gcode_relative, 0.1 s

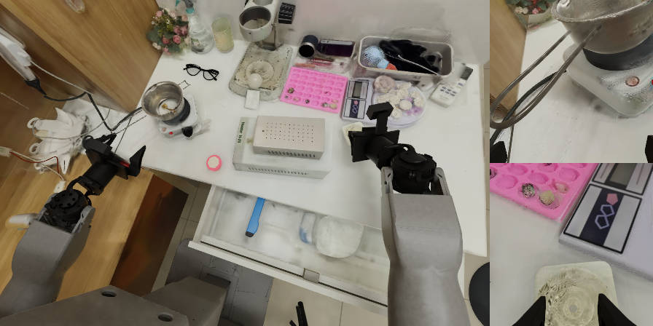R 642 -368 43, 69 31 -65, 41 -91 0, 34. L 452 249 92, 93 0 -36, -12 -95 -30, 90. Camera 323 -211 613, 27 20 -94, 27 -95 -13

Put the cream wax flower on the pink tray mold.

T1 G91 G1 X11.9 Y8.1 Z5.0 A0.0 B0.0 C1.2 S29.4
T2 G91 G1 X0.0 Y0.0 Z0.0 A0.0 B0.0 C0.0 S89.3
